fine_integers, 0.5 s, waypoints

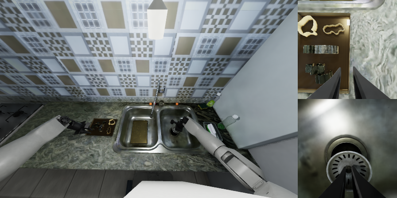R 542 -247 -121, 1 23 -97, 90 -43 -10, 11. L 426 559 93, 1 -46 -89, -100 0 -1, 23. Base. Camera 156 59 805, 67 0 -74, 1 -100 0
54187,-24700,-12149,-24908,-15588,-1951,1119,42585,55893,9271,19513,-19584,4902,2305,0,0,0

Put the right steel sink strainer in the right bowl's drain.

53895,-23861,-14282,-24894,-15680,-2035,0,42605,55903,9289,19513,-19584,4903,2364,-2,-4,-6
